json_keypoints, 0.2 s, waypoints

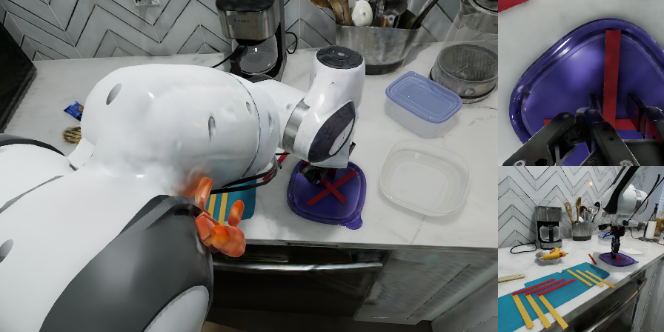R 470 -163 17, 2 2 -100, 76 -65 0, 33. Camera 27 -191 702, 53 25 -81, 26 -96 -12
{"arm": {"points": [468.4, -165.1, 137.3, 450.2, -145.8, 17.3, 490.4, -179.9, 17.3]}}

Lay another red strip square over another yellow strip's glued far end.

{"arm": {"points": [466.0, -164.4, 138.1, 460.0, -155.8, 18.1, 475.4, -168.8, 18.1]}}
